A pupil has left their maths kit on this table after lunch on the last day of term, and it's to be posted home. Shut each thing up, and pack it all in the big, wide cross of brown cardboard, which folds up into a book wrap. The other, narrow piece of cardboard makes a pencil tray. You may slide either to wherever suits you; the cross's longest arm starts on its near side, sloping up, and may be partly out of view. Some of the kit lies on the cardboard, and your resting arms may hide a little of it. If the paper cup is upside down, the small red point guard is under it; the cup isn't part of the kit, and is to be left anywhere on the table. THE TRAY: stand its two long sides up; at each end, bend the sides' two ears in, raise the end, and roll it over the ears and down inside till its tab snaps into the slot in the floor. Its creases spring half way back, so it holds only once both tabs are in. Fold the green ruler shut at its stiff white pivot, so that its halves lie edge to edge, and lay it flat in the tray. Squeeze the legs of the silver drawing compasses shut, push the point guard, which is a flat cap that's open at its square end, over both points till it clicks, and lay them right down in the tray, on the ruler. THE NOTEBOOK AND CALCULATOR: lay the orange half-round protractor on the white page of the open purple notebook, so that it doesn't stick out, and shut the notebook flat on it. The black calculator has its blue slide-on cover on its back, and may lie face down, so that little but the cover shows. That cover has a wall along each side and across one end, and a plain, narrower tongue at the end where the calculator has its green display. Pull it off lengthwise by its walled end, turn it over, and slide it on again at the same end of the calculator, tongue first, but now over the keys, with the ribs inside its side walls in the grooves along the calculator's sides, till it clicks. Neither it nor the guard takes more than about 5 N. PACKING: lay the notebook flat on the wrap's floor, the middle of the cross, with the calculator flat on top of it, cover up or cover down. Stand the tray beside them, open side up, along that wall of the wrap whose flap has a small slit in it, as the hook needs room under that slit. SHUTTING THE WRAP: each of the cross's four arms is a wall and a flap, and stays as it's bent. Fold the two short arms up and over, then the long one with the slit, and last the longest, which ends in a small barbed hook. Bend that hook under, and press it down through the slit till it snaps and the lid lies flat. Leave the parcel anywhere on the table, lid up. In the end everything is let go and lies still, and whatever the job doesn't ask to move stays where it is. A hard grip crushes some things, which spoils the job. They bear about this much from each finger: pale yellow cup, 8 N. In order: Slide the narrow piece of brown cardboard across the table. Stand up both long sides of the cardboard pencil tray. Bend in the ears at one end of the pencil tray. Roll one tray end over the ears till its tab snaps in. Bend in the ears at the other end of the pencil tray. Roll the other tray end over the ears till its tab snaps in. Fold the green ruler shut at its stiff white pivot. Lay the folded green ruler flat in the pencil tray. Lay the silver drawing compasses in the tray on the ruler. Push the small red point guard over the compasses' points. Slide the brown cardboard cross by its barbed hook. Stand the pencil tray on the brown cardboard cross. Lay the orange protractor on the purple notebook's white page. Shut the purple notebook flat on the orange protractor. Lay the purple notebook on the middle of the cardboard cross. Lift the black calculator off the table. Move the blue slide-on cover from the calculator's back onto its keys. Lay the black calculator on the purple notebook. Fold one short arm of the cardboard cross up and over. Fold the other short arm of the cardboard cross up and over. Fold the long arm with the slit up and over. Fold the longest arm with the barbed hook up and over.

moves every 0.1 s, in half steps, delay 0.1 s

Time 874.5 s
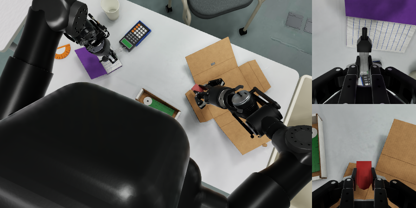C580 R533740303456584532560501580027e579640247 L458743338520598510551498414016e446620319

R375482465508446510490 L610484411496580486490e533486480
R426490479504468505490 L608484410499580483490e522488486
R475498493501490502490 L601482419502576480490
L602484412506576478490
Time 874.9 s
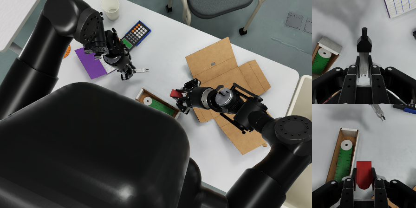C580 R517738299445581523540500592027e576640252 L477740322531595495502495400016e453619315

L605484409507578475490
L562492446503546486490e504504498
L518498492500510496490
L498500505
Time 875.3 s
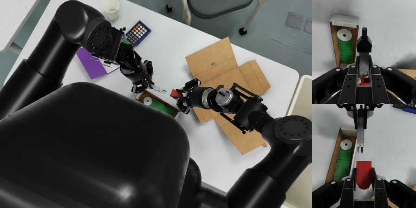C580 R517738299446581523539500592027e575640252 L493738308538591483461500408016e458619312

hold
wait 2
R496500500 L504498498
R490500502 L506498498
R486502502 L506500498
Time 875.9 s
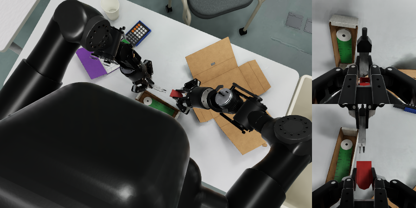C580 R517738299446581523539500592027e575640252 L493738308539591483461500408016e456619313

R484500502 L507500497e474504520
R484500504 L509500496e466508523
R485498506 L508500503
R488498507 L509500501
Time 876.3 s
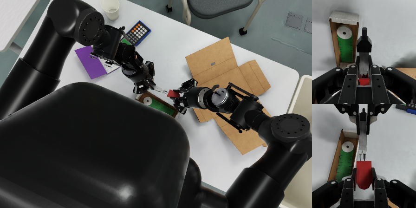C580 R514739299446581522539501592027e574641253 L495738307539591483461499408016e454620315

R489498509 L512500497
R489498509 L514500496e476512516
R487498510 L513500495e469516519
R487496510 L509500501
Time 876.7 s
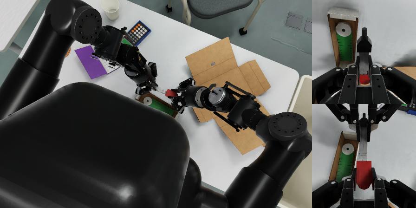C580 R512739300446581522539501592027e573641254 L497738306538591483460500408016e452621316

R488496507 L510500498
R492496508 L510500498
R490496506 L511500495e478516514
R490496506 L511498495e472518516
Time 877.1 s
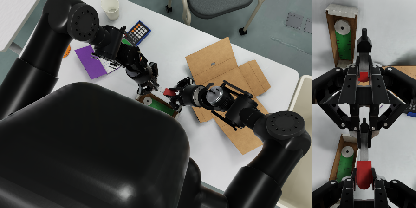C580 R510739301446581522539501592027e572641255 L499738305538591483460500408016e450623318

R490498508 L504500500
R492496508 L505500502
R494496507 L506500500
R495496504 L506498500
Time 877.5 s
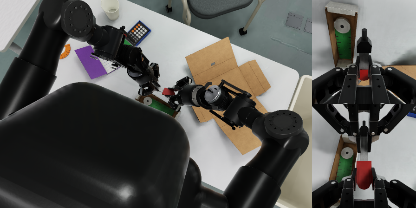C580 R510739301446581522539500592027e571642255 L499738305538591483461500408016e447625319

R495494504 L506498498
R495494504 L506498498
R495494504 L506498498
R495496504 L504498498
R495496504 L504498498
R493496503 L506498498
R491496504 L507498497
R491496504 L507498495
R491496504 L507498495e491508504
R493494503 L507498495e491508504
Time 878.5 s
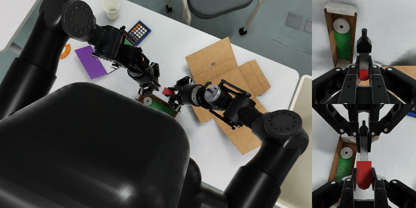C580 R510739301447581523539500592027e571642255 L499738306538591484461500408016e447625319

R491494504 L507498495
R491494504 L507498495
R491494504 L507496495
R491494504 L507496495
R491494504 L507496495
R496496502501500502514 L503498497
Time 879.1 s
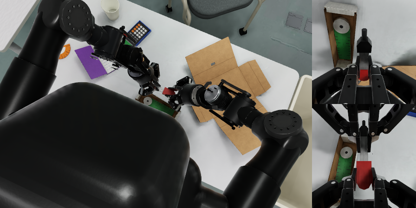C580 R510739301447582522539500592027e571642255 L499738306538591484461500408016e446626320

R500500500501500502513 L500498500
R502500499501500502510
R506504498 L493502503e487506505
R506502498500500500513 L491520473501508502490e494522502
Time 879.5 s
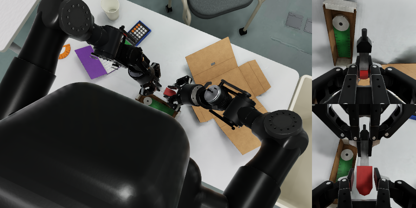C580 R509739302445580523539500592039e571641255 L500738305539590483460500408016e446627320

R506502498499500498512 L488538444501516502490
R550482479499500498508 L488546425498520501490
R591460464 L489546420496522502490
R619466453514492488500 L492538454499512503490e495548498
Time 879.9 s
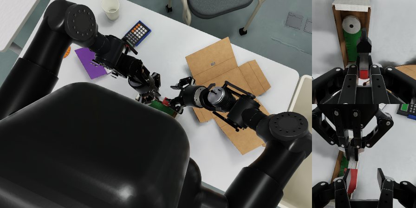C580 R513736299444580522538501592051e575639252 L499744295538590480451501413016e447632319

R620478444528480480500 L496530484e480546504
R617488436531478476492 L491530504
R617490436530478474492e551464414 L492528501
R616490435529478475491e543468411 L496526500
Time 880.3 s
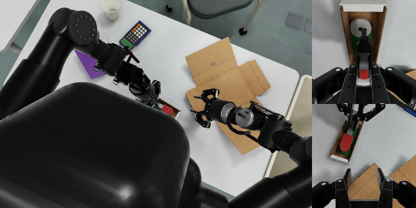C580 R536732288452582531521477595047e587628239 L499750292537591478448500414016e446640319

R618492434529480475495 L495526498e482536499
R617494432528478473493 L495520498e477534501
R615494433525478472495 L489518500
R617494432524478470493 L493512503
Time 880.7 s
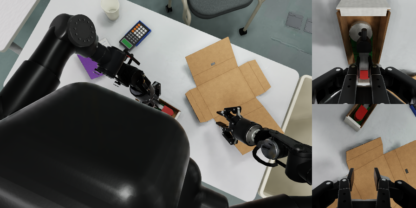C580 R559730275461582541496454589038e593622222 L499754291536590478448500415016e444645318

R619494431526478470495 L496510502
R616496430524480468493 L496508502e485516500
R612500430522480469495 L496504500e481516501
R603506436512488482500e499510461 L490506502499500503507
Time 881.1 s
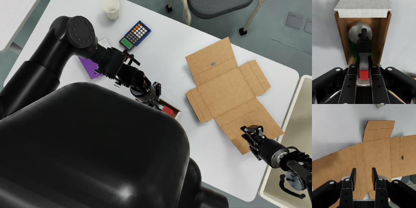C580 R584728261471580552466440573029e594619210 L499755291537590478448500415015e442647318

R596516439501500493500e501524476 L493504503
R591518443 L496502502500500500514
R583522444 L496502502500500500507e486510502
R547516467 L496480502e478496509
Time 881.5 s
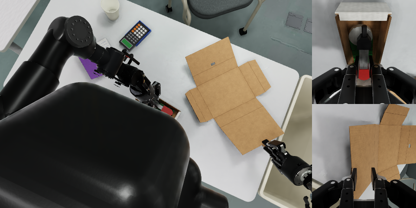C580 R603730251473580554465440572029e594623206 L499755292536590478447500415025e440647319

R513512484 L496458500
R497504497e499506481 L500444504
Re499506477 L500442506
R506500493 L503466507
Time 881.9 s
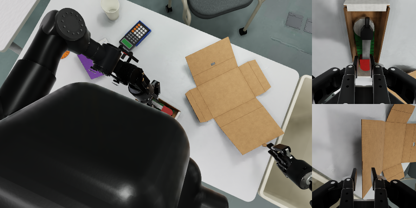C580 R604731249473580553464440572029e594626206 L498746291536591477448499415023e438644321

R504500494 L503488507
R501502493 L500498504
R500502496
R500502494
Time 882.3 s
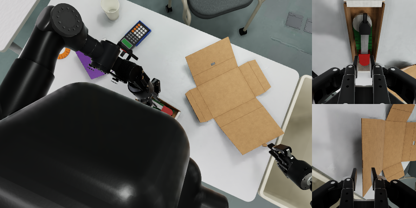C580 R604731249473580553464440572029e594626205 L498744291536591477448499415023e437642322

R500500496
hold
hold
hold
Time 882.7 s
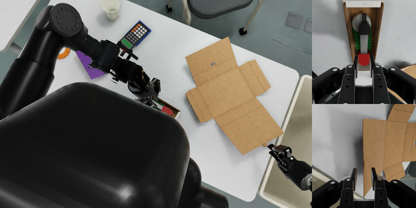C580 R604731249473580553464441572029e594626205 L498744292536591478448500415023e437642322

R498512505
R495520513
R492522516
R494512511
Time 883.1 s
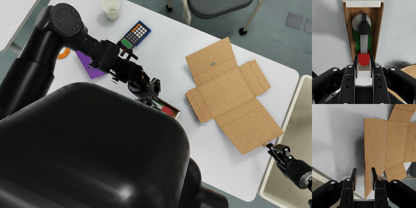C580 R604734250473581553464441572029e594628205 L498744292536591478448500415023e437642322

R497510508
R498510510e497516488
R496514510e496518486
R495514504
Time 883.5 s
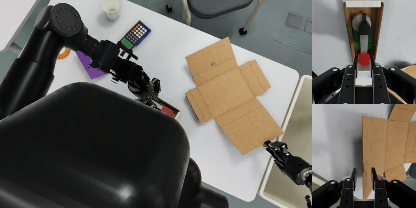C580 R603736252474580553464441572029e594631205 L498744292536591478448500415023e437642322

R493514505
R495510509
R498506505
R499502503
